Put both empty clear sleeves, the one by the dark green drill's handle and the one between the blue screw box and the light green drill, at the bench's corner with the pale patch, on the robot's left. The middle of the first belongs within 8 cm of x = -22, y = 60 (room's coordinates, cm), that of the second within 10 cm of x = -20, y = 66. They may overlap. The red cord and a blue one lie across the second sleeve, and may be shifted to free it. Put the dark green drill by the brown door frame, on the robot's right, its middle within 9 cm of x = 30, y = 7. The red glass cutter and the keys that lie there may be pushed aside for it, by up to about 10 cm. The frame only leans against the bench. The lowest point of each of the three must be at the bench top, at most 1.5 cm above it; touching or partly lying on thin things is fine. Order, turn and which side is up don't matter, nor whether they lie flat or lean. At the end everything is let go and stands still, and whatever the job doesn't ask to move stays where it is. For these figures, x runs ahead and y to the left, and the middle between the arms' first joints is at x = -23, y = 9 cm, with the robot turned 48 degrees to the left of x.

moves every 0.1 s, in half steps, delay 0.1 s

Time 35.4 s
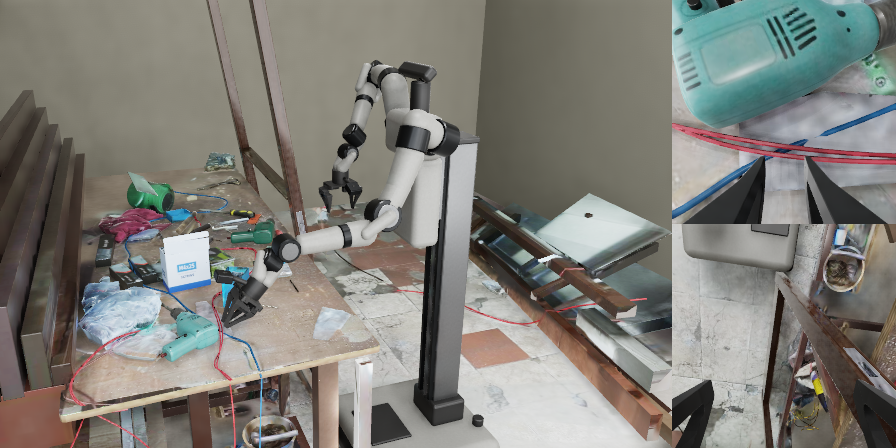C521 R502677762501600501412501453089e534570820 L427703608436572474463501593025e530644655

L504526501
L509520503
L511520506
L515526506
L526524510499494497500
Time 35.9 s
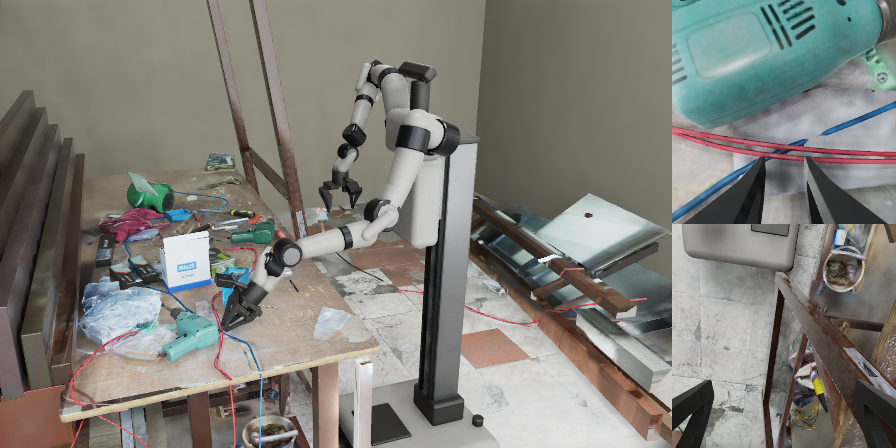C521 R502677762501600501412501453089e534570820 L426706609434571475465500593025e531645655

L535520515499488497500
L545522512501486496500
L547522505501488496500
L550522491500486494500
L554520482500486496500e527534525
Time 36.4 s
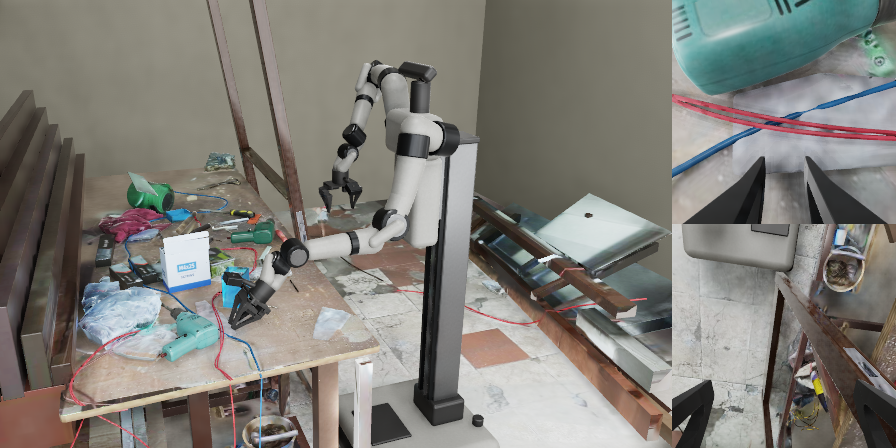C521 R502677762501600501412501453089e534570820 L432707611436571470458500591025e537652658

L547510477501488498500e524532526
L542514486503490499500
L527512502503494499500
L519510501
L520510497501496496500
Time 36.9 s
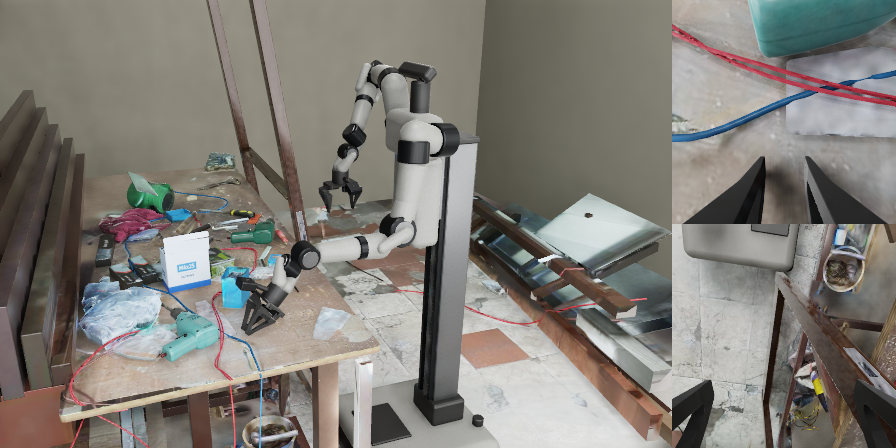C521 R502677762501600501412501453089e534570820 L440707607439571465451500587025e542658662

L522510493501494496500e502512522
L522510491501494498500e501514526
L515510501
L513512505501498498500
L514510503
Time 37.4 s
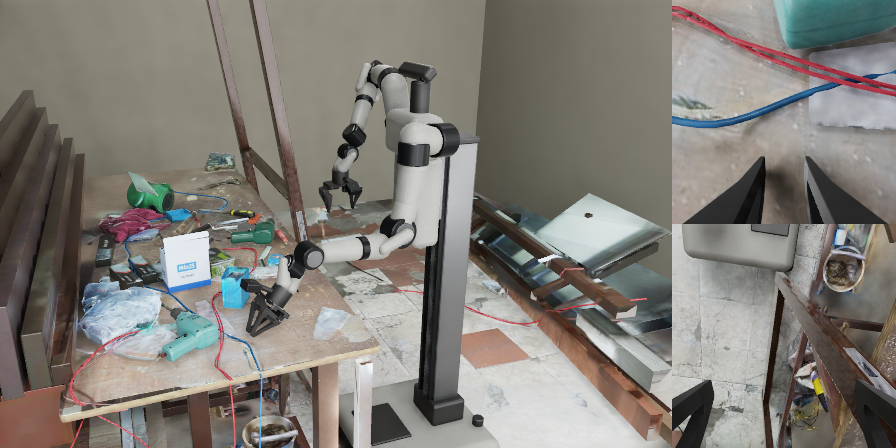C521 R502677762501600501412501453089e534570820 L444707604440571463447500585025e542659665

L516510502501496498500
L515510499e500508517
L513510500e496506516
L507510505
L506510507
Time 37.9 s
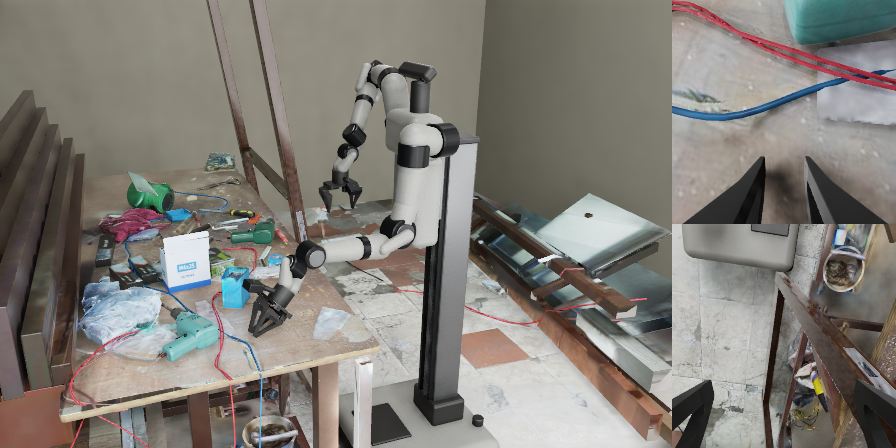C521 R502677762501600501412501453089e534570820 L445707604441571461446501584025e542660667

L504510506
L507510505
L505510504
L505508504
L503506503
L503506503
L476488508501510496500
L450470515501520496500
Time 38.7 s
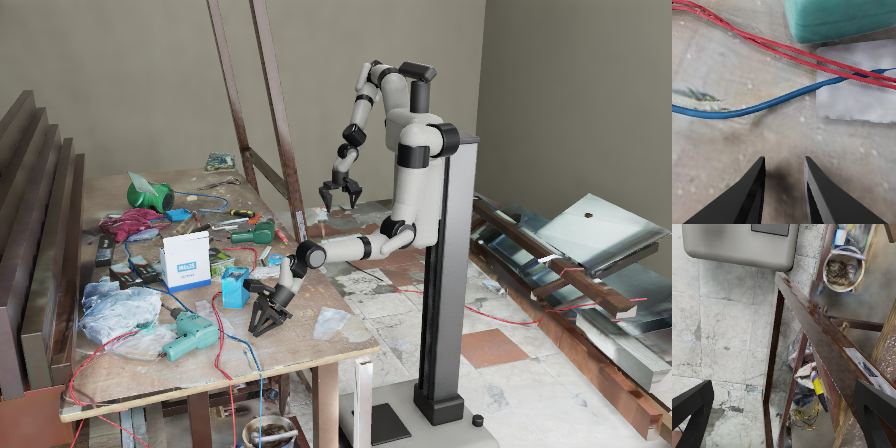C521 R502677762501600501412501453089e534570820 L445707604441571462446501584025e542660667

L425474523503528499500
L500500500500500500500
L500500500500500500500
L530524500503494499500
L518510496
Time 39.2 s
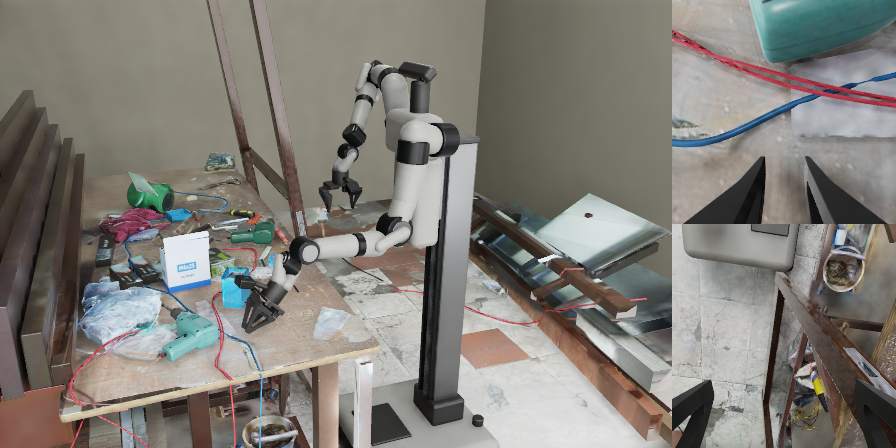C521 R502677762501600501412501453089e534570820 L442707606440573467452501588025e540658664

L505496493e503502499
L498494493
L498494493
L502468494
L504442495
L479448499497504503500
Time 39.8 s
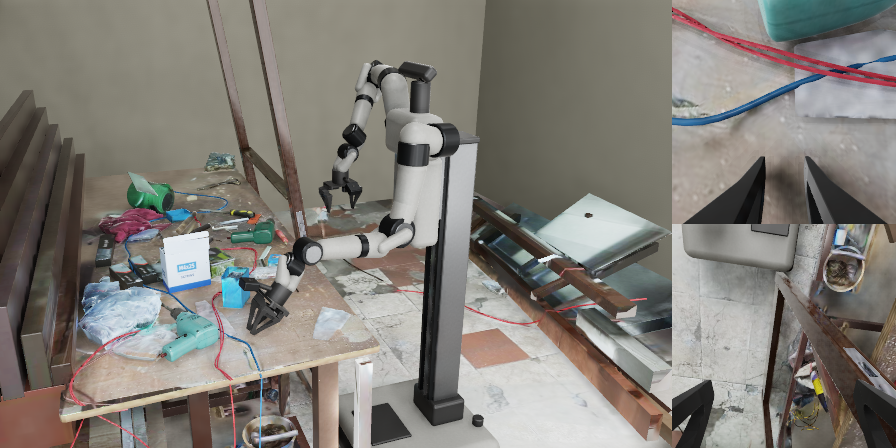C521 R502677762501600501412501453089e534570820 L444706607441574467452500588025e541659665

L458472499496510505500
L447486504497514503500
L444482507496516505500
L441476504496516505500
L442476502496516505500
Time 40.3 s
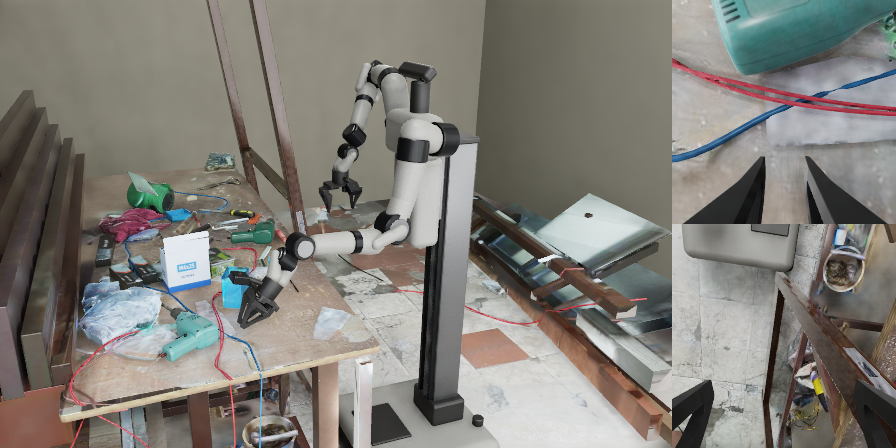C521 R502677762501600501412501453089e534570820 L436703609438574473459500591025e537655662

L444478503496516505500
L443476504496514505500
L460494498496508505500
L476512495496504505500
L490516503
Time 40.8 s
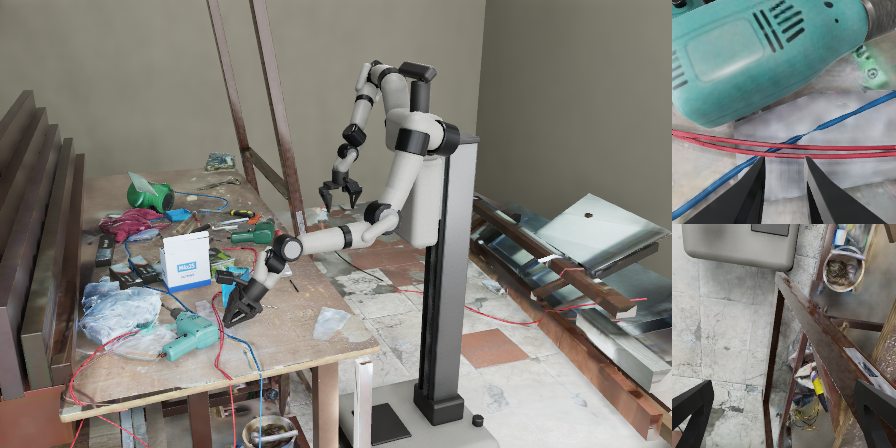C521 R502677762501600501412501453089e534570820 L426704609435572478468501595025e531647659

L502512505
L507512505
L511518506
L518516504500496500500
L525516507501490498500
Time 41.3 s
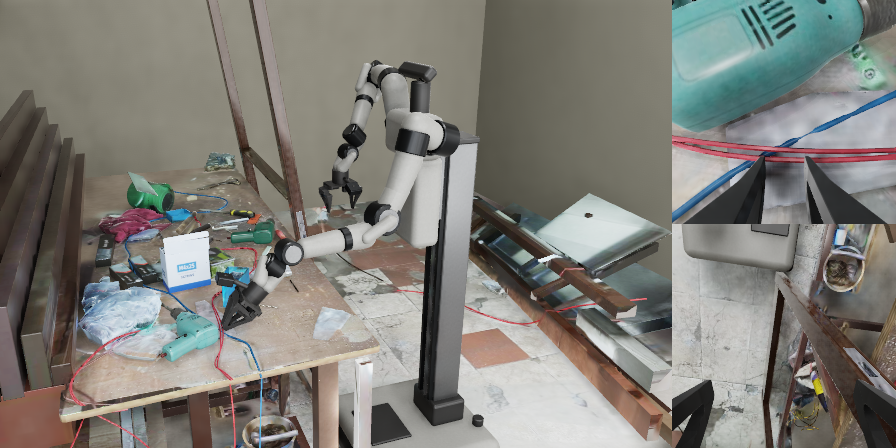C521 R502677762501600501412501453089e534570820 L426706610432570477469501595025e531648660

L531516507501486496500
L531516507501486496500
L531518507501486496500
L532518505501486496500
L530518505501486496500
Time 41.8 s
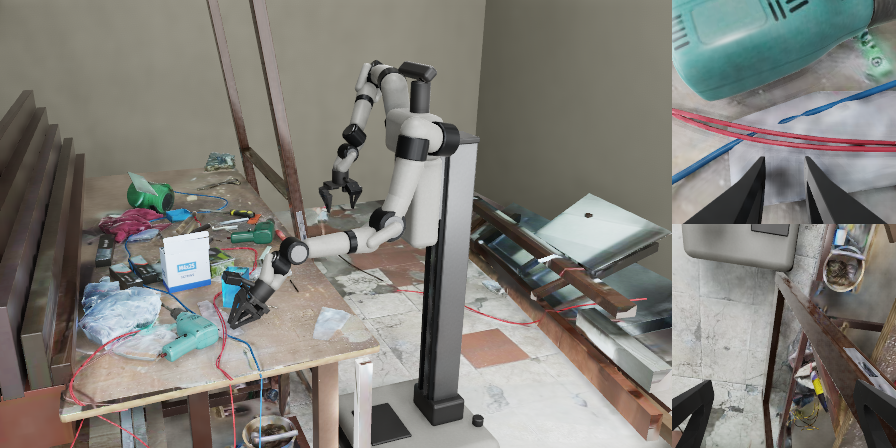C521 R502677762501600501412501453089e534570820 L431705611435570470460501592025e535654664

L528518504501488496500
L526518505501490496500
L520516503501494496500
L518516502501494496500
L521516501501492496500e500510523
